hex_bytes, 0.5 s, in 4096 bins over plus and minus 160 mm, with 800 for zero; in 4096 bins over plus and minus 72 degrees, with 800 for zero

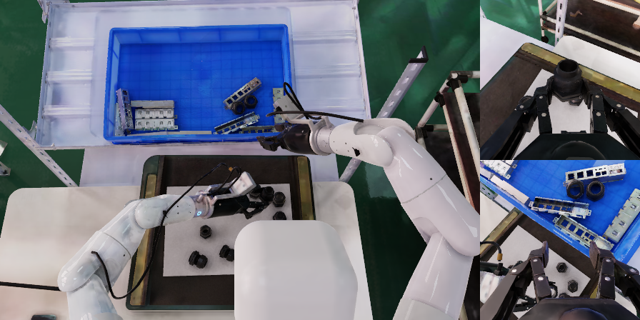R 79 1036 546, -46 76 45, 77 10 62, 53. L 81 1234 439, 73 60 33, 47 -9 -88, 40. Camera 1441, 0 91 41, 100 0 0

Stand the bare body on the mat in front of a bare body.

4C976481E84D7448646DE8067F47F681B815797FFF
